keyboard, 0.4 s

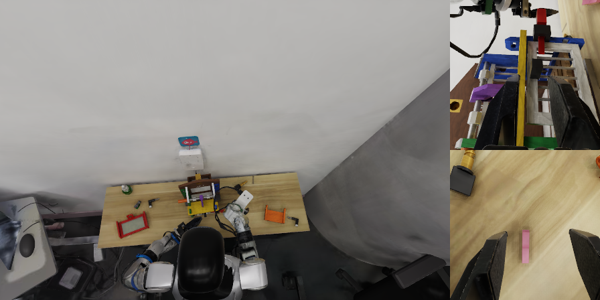R 103 1133 247, 36 86 35, 75 -4 -66, 48. L -92 1092 176, 78 0 62, 0 100 0, 21. Camera 1205, 2 90 43, 100 -2 0

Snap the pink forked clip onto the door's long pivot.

R> a3 s1 j2
